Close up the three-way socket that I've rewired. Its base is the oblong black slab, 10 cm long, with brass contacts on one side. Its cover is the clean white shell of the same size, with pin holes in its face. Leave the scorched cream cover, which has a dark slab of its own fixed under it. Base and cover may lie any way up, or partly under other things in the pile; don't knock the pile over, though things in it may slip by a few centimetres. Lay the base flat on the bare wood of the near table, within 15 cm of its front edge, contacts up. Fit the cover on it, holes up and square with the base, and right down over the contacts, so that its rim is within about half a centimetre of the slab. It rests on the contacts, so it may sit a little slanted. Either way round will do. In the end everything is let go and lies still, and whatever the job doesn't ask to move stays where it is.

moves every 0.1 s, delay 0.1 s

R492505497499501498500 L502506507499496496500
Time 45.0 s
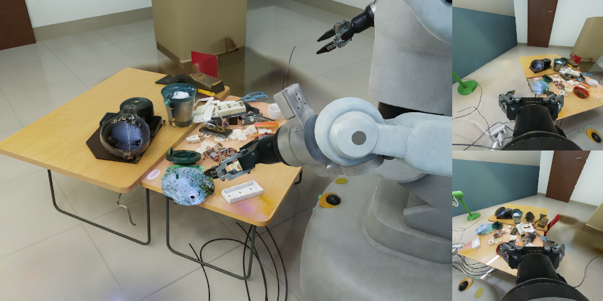C534 R570617565419557517519498598104e695581491 L494620416437558552564501576104e630584363

R484510494499501497500 L504512513499492492500
R474512490499501497490e497508526 L507514524500491490493e480466446
R470516489498502495490e508493553 L509517527499489488493e454446411
R480510489499500497492 L514520518497494489495e457452427
R481511488499499496491 L518525521497492487495e446467443
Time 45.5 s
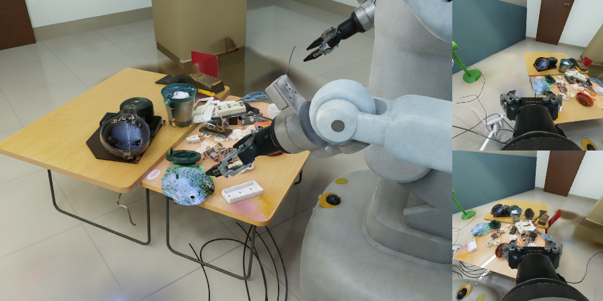C534 R561624563424562519523499597095e695582505 L494624422437565543552494585098e623578350

R475516490498502495493 L516524524498491486500
R483514489499500495500 L510513520499495492500
R482514489499500496493e485492553 L506510520499495493495e460513494
R475517490498502495494e473496563 L508516521499490489500e451525501
R480512492499500496495 L504510519499494493500
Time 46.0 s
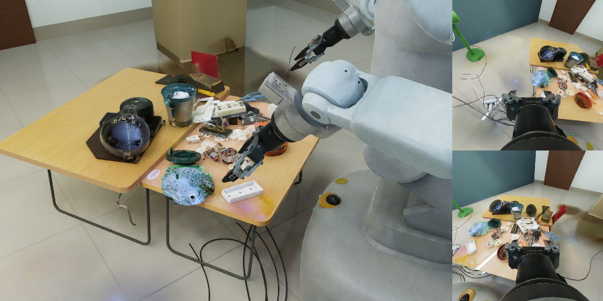C534 R551630558430568519526500596085e693575533 L500635430446578530535489593092e601575337

R479512492500500497492 L504510521500494493495
R474517491499502495493e461509542 L507517521499490489500e469539526
R479511493499501497500e467501539 L504511520500494493500e468522514
R478510495500501497493 L502510518499494493495
R475517491498502495494 L506517519498490489500
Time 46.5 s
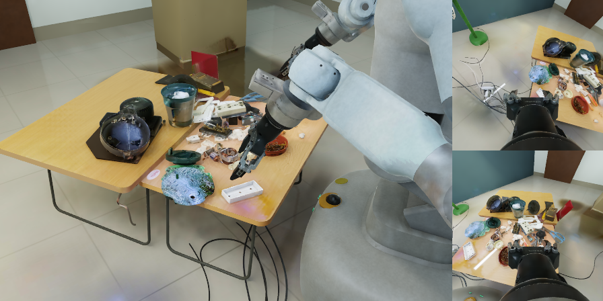C534 R541637555435573520529500596075e677578553 L503641438454586521520487597086e584590345

R478511492498501497495e465507523 L503511520501493493500e472519519
R478511495499501497492e464507520 L503512519500493493495e466511514
R474516493499502495493 L505517517498490490500
R479511494499502496495 L504512518500493492500
R478511494499502497493e465509509 L499512512497494494495e411464492
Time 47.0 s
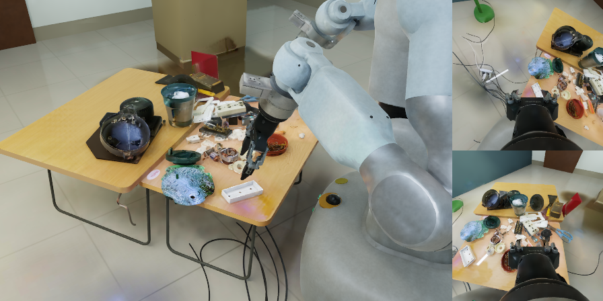C534 R530644550442579519532501595064e659585560 L506649447467593514500485599079e565597355

R474516492499502495494e456510510 L506517519498490490500e403460505
R479511494499501497495 L497511510497494494500
R478511495499501497492 L499512513497494493495
R474517493499503495493e459512499 L505518518498490489500
R479512493499502496495e465504505 L499512514498493494500
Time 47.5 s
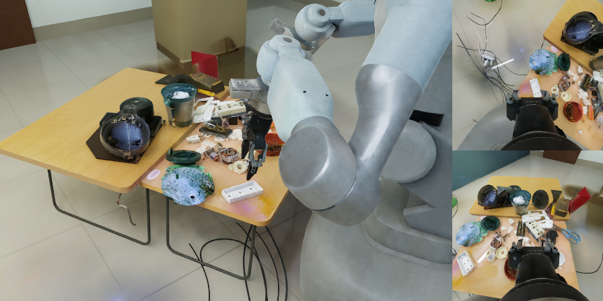C534 R519651547449584519536501593054e643591562 L510656455482598507484489598073e534585358

R479511496500502496492 L500512513498493494500e476494520
R478514495499502496493 L506515516498491491500e478497523
R479512492498501497500e468500502 L501512515499493493500
R485510498499502497494e472493508 L501512512499493493493
R485508500501502497495 L502511511499493493493e488498516
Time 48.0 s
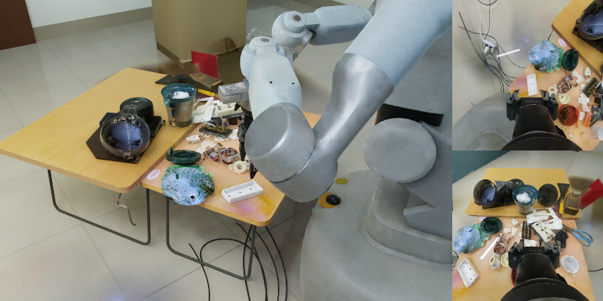C534 R509657543455587518538501592044e626594562 L512662462494600503470495595070e523584369

R486508497 L501509511499494494495e484494515
R489507496499500498500e480491507 L499508507498495497500
R493505499e482485513 L501507506499496497500
R493501503501501499500 L502505505500497497500e489491507
R495503500 L501504504500498497500e485487506
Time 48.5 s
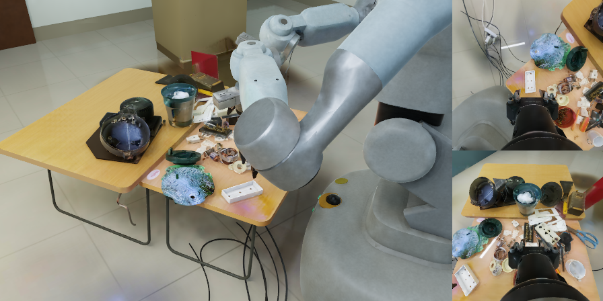C534 R504661542458589518540500592040e616590565 L514666467503600502461499592065e519584375

R494503498e486489508 L498504502499498498500
R494503499499501499500e484484512 L499505503499497498500
R493501502 L501505505499497498500e491493508
R494501502 L501503504e489489506
R498501499e492492505 L498501501
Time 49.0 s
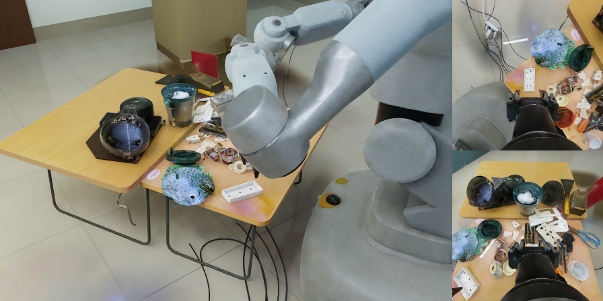C534 R502662541460590518541500591040e611587567 L515668469507600501457502590065e515581378

Re493491506
R499498502
R499499501
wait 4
R495511501500501499500 L499511498
R491522502 L499521497
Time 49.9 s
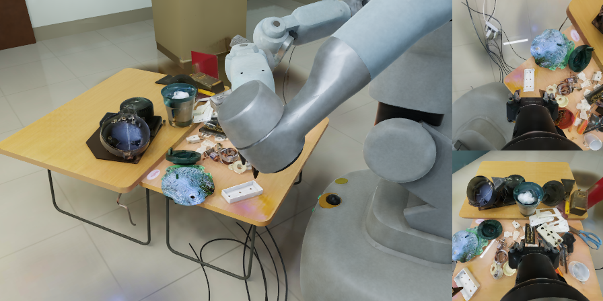C534 R501663541460590518541500591040e609585568 L514669469507600501456502590065e513579379

R494518501 L501517495
R497515503501502500500e490494502 L501515497
R494516502e488493503 L499516499
R496512503 L501513497e499499501
R496509504 L501510497e498498501
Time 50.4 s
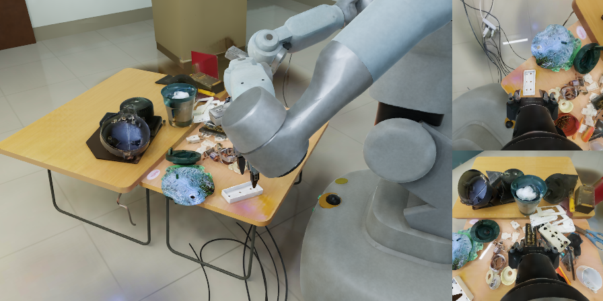C534 R498671541461590519543499590040e605584567 L515677469507600501456502590065e515581379

R495510502 L499509499
R496511501 L500510499
R498507501e492493503 L501507499
R498505501e492491505 L501505499
R497504503 L500505500
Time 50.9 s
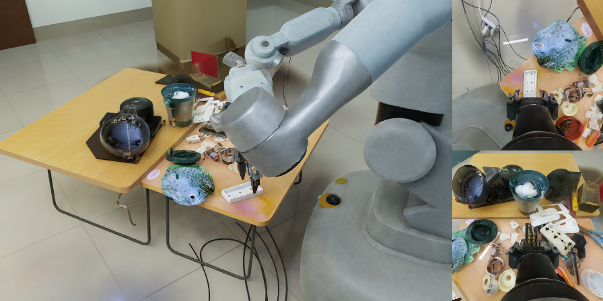C534 R496675542460590519543500590040e602584567 L514681468507600501456502590065e515582380

R498506504 L501506500
R498507502 L501506499
R497506500 L501506499
R498505500 L501506499
R499503500500500500470e495495502 L501504499500501499467
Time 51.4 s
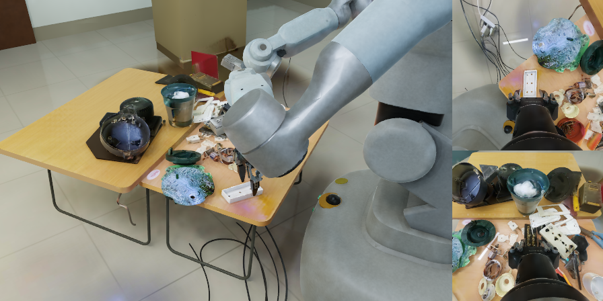C534 R495678543461590520543499590040e601583567 L515683469507600501456502590065e515582380

R500502500500500500470e496495503 L501502499500501499467
R500500500500500500479 L500500500500500500477
R500501501500500500483 L500500500500500500487
R500501501500500499483 L500500500500500500487
R501501501500500499483 L500500500500500500487
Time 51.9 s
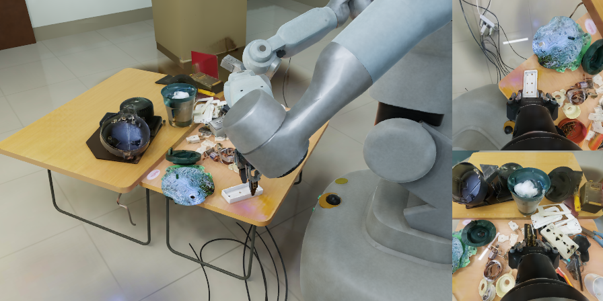C534 R495678543460590519543500590028e599582568 L515684468508600501457502590046e515583380

hold
hold
hold
hold
R502498491 L500485499
R503495482 L499470498
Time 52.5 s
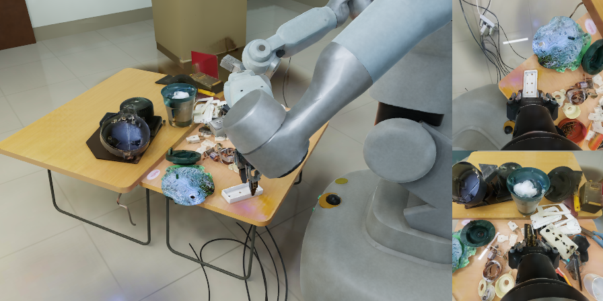C534 R495678543461590520543499590028e599582568 L515683468508600501457503590046e515582380

R501495482 L497474501
R503492482 L497474503507502501490
R506488483 L499468500511503501490
R504490484 L498473499509503502490
R507482489 L500486503509503501490
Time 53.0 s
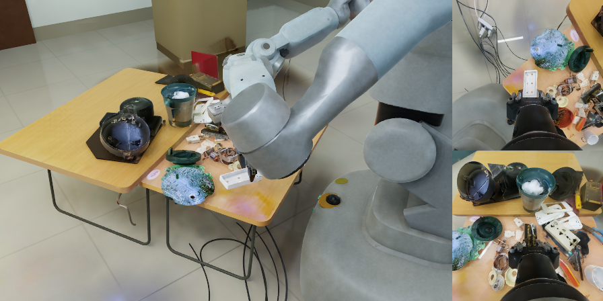C534 R497675536461590520543498590028e599583567 L513669468506599510459494591046e515577371

R512472491 L502494503511504501490
R512467489 L499495499511503501490
R514470483499496502490 L501494500511504501490e519500475
R517473480499492502490 L500494501511504501490e521501476
R521475478500491501490 L501495501511503501490
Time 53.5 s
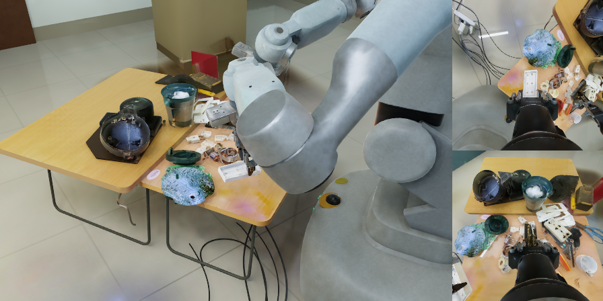C534 R504663530460590518540499592028e603580570 L513666470506596528466475591046e521573360

R513485485500495500490 L500497500507501501490
R513494480499491501490e503490508 L499497500508502501490
R518499476500486501490e505488510 L499494503513504502490
R518500478500487500490 L498496498510503501490e515494482
R517500477500487500490 L500497498510504501490e515496484
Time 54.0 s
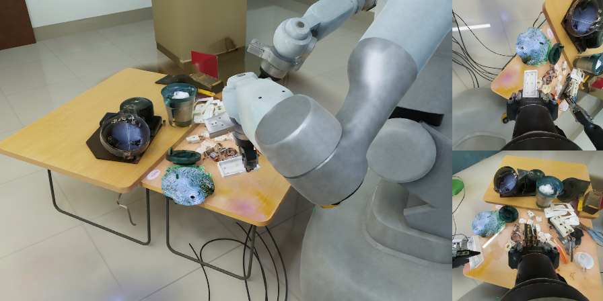C534 R513659520458590511524499597028e607576574 L512663471505589546471458586046e527570351

R519500475500485501490 L498494502514504502490
R517501477500487500490 L497498497509502501490
R519502477500487500490e499490506 L498498498509503501490
R521502473500485500490e498488507 L498494502514504502490
R517500479500488500490 L497499496510503501490
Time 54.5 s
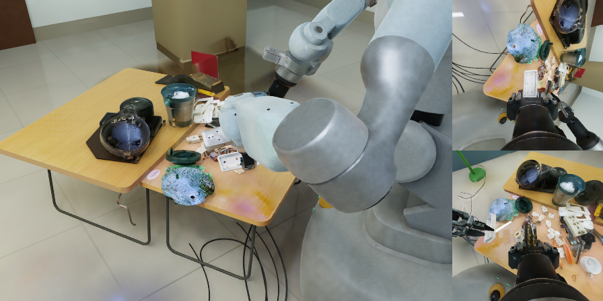C534 R522660509456590501499499600028e609573576 L512660474507577564479439576046e532567345

R516500478500488501490 L498499497509503501490
R519501475500485501490 L496495501513504502490
R519502477499487499490e491487505 L497498498509503501490
R516508480500490500490e486490502 L497500497508502501490
R512514480501490501490 L497495501512503502490
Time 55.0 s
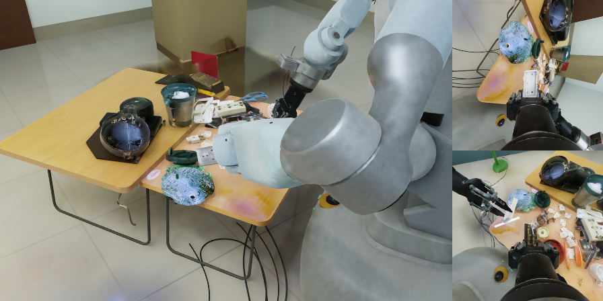C534 R530661498457590491477498597028e607570578 L511658474510563577485425564046e534565342

R517518476499490499490 L497498498510503501490
R510520485500495500490 L497499498510503501490
R506520491e487503495 L497497501511503501490
R504518493e485500495 L497499499509502501490
R500511498 L497499499506501501490
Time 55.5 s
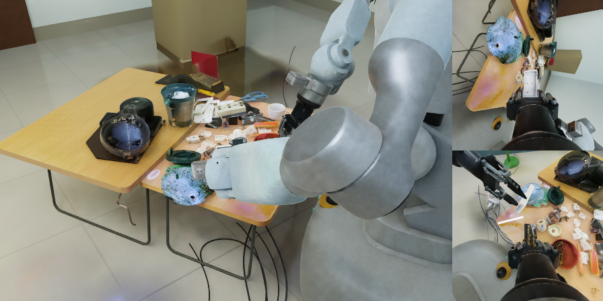C534 R536670490458590487467498594028e602572576 L511655475514546587490413548046e535568343

R498504500 L497497500510503501490
L497494502515505502490
Re492493501 L495497500516505502490e491513515
Re490492501 L495497499515504501490e487511517
R498499500 L495501498508503501490
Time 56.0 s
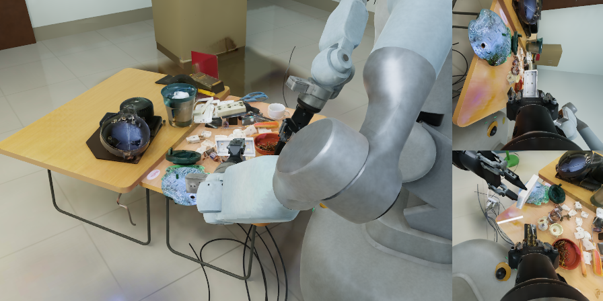C534 R536672489457590487467498594028e599571575 L510651477520524595496403526046e534574347

L496500499508503501490
L497495501512503502490
L497499501510502501490
Re492492501 L496500500507502501490e486504516
Re491492501 L495498500508502501490e483502517
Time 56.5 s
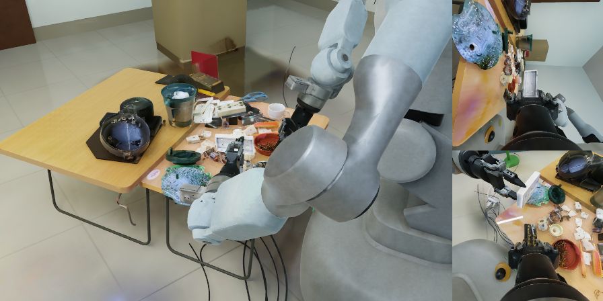C534 R535672489457590487467498594028e598570575 L510649477525507597499400508046e532580354

L496499500504502501490
L498503499
L498501499
hold
hold
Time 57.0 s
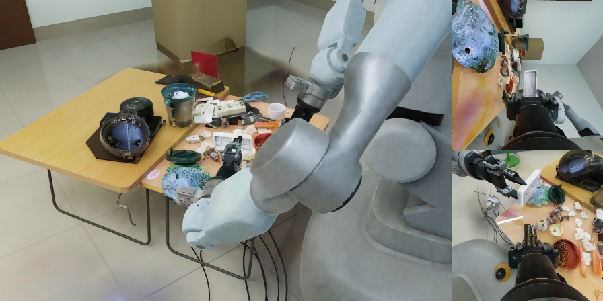C534 R535672489457589487467498594028e596568575 L509649477527502596499400502046e528580358

hold
hold
hold
R500506500
R500511500
R501510500
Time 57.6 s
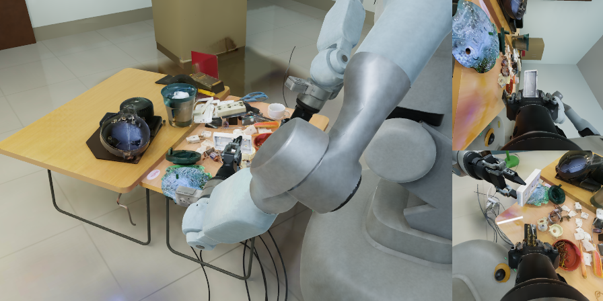C534 R535673489457589487467498594028e596568575 L509649477527502596500400503046e528580358

R502509500
R501508500
R502508500
R502505499
R502505499
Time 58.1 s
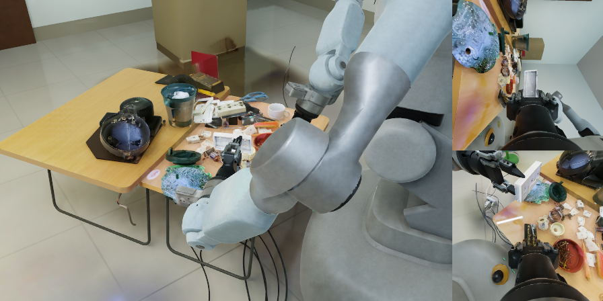C534 R535677490457589487467498595028e595570574 L509649477527502596500400503046e528580358

R502506499
R502507499
R502506499
R502504499499500499515
R502502499499500499515
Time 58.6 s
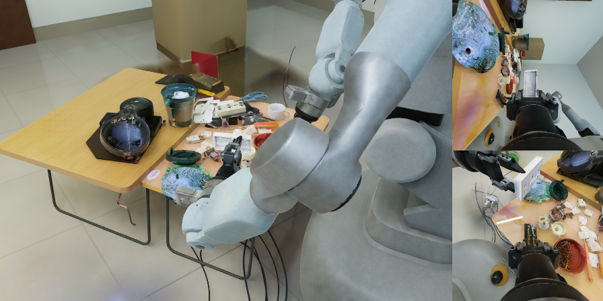C534 R535679490457589487467498594028e595571574 L509649477527502596500400503046e528580358

R502502500500500500512
hold
R502501500
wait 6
R502483501
R504466502
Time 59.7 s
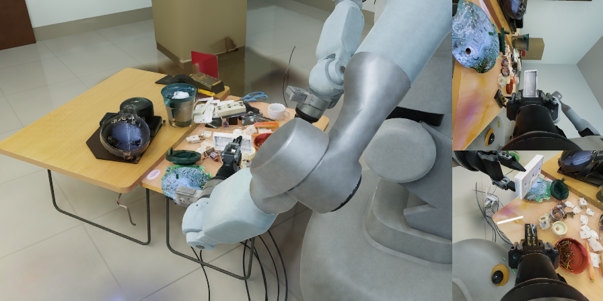C534 R536679490458590487467498595041e596570574 L509649477527502596500400503046e528580358

R498458500492501500500
R494459498485502499500
R488472503483504499500
R485483500482504499500
R486492503482505498506
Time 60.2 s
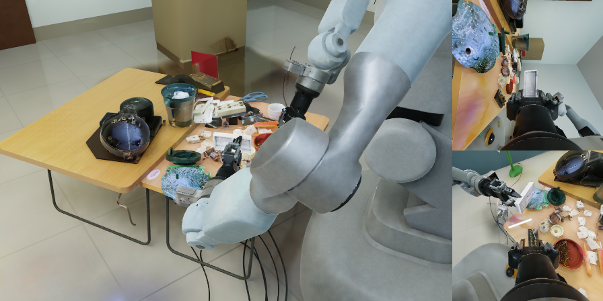C534 R535663489459586469470519594041e605561582 L509649477527503596500400503046e528580358

R484493506482505498506e523496506
R484493507483505498506e521499504
R486494506483505498500
R487494504482505498500
R486495506482506498500
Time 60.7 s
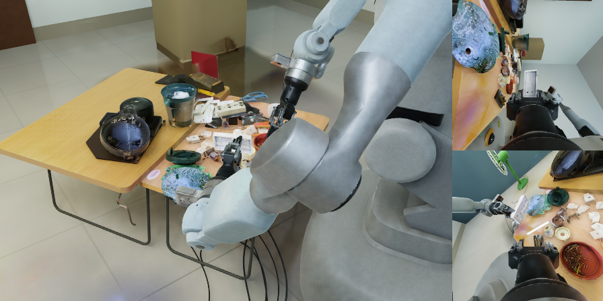C534 R529659488460573445478551583048e614559584 L509649477527503596500400503046e528580358

R486496506482506498500
R486495506482505498500
R486495506482505497505
R485495505482505497505
R487496504482504498506e500518492
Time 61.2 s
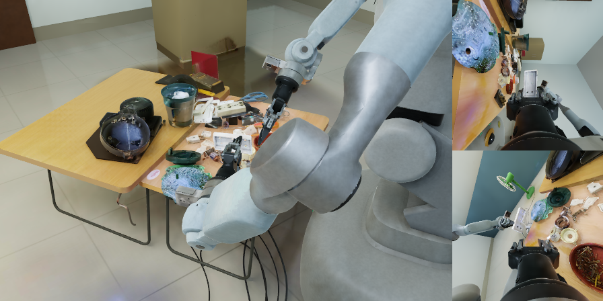C534 R523655489457552426487578562051e616562583 L509649477527503596500400503046e528580358

R487497504483504498500e500520491
R487497504482505497500
R487495503482505497500
R487496504482505497500
R487496504482505498500
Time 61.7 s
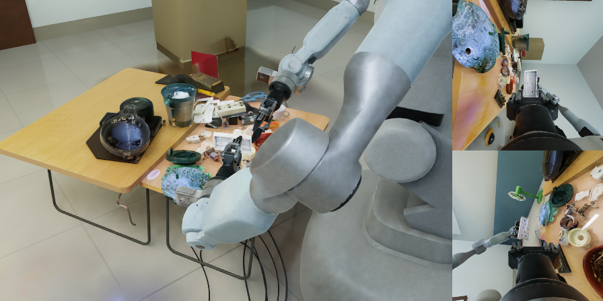C534 R518651489453526416494594533055e614571579 L509649477527503596500400503046e528580358

R487497504482505498506
R488497504482504497505
R490498503486503497505
R491499504490503498500
R495499503495502499500
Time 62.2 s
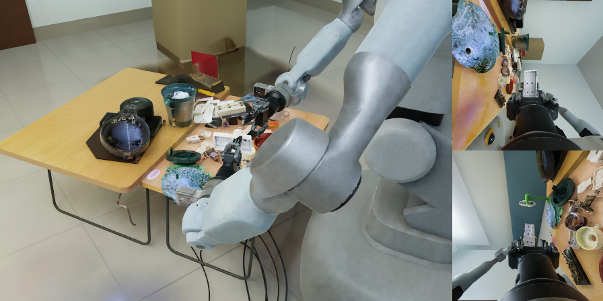C534 R513649490448502415499600503061e609580572 L509649477527503596500400503046e528580358

R498500501
hold
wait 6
R493500489
R488499480
R488497478499500500500
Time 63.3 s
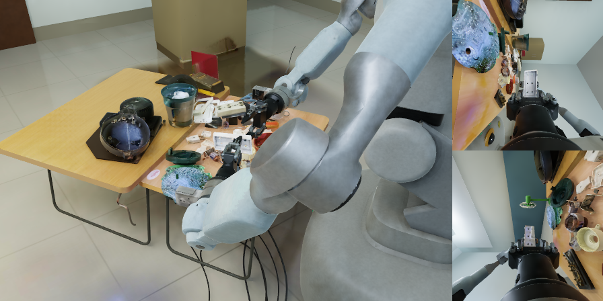C534 R510649488446501416500600501061e608582571 L509649477527503596500400503046e528580358

R491498483
R492500487
R493500488
R495500492
R496501494
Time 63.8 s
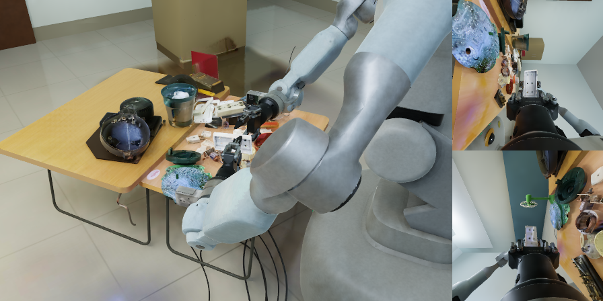C534 R506648480447500415501600500061e605584568 L509649477527503596500400503046e528580358

R496501495e491498499
R496500494e490497499
R497500494
R496500495
R496500494
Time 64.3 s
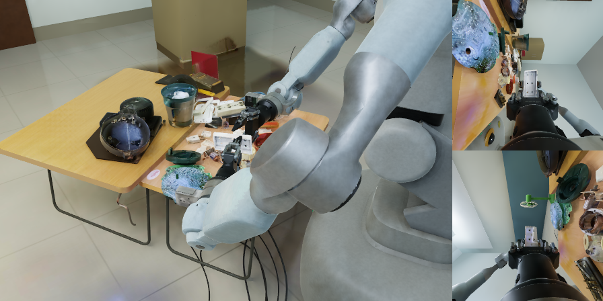C534 R505648477446500416501600500061e602584567 L509649477527503596500400503046e528580358

R497500496
R498500499500500500470
R498500500500500500470
R499500500500500500479
R499499500500500501487
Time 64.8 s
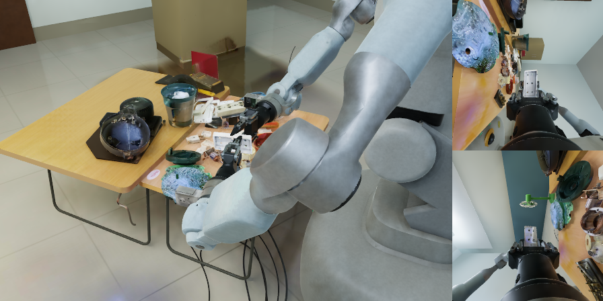C534 R504649476446501416501600500045e601584567 L509648477527502596500400503046e528580358

R499499500500500501487
R499499500500500500487
hold
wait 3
L501500500500500500517
L501500500500500500517
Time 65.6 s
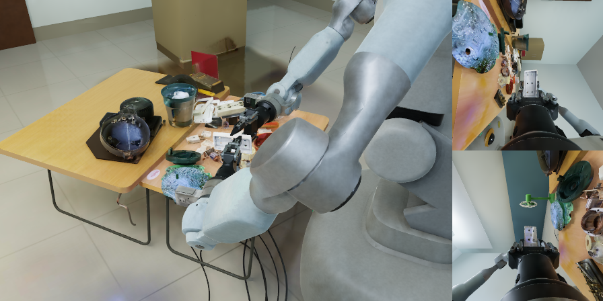C534 R504649476446500416501600500045e601584567 L509648477527503596500400503047e528580358

L501500500500500500513
hold
hold
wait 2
R504502512502499500490 L496500486
R509502524504499501490 L492500473
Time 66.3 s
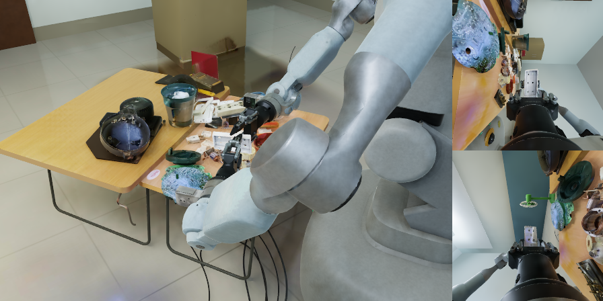C534 R504648477447501415501600500045e601583567 L509648477527502596500400502061e528579358

R509504521509498501490 L489501464
R508505508513497501490 L490499464
R506500499511497502490 L492499470
R508500499513496502490 L493498475
R510504500516495501490 L494495478e494488496
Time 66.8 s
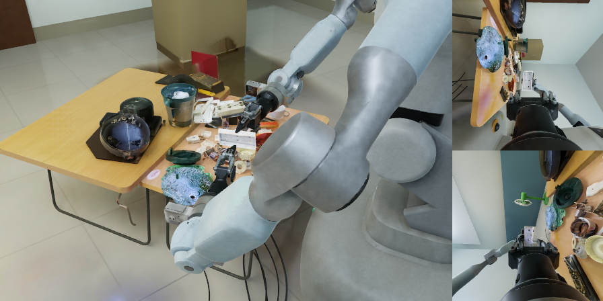C534 R508651483450515415499598518045e604576573 L505647461527502596500400502061e528575354

R509501500517495502490 L495497486e493489498
R510502499517495502490 L497499496
R511502499517495502490
R510502500517495502490
R510502499517495502490
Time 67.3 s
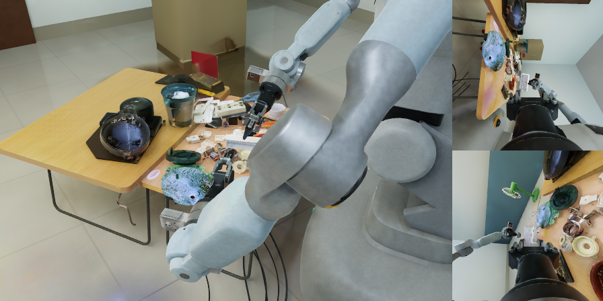C534 R512654484456541420495587548045e606567579 L504646456527503596499400503061e526572353

R511502499517495502490 Le493496503
R511501499517495502490 Le492495504
R511502499517495502490
R511502499517494502490e499494502
R511503499518494502490e498496501
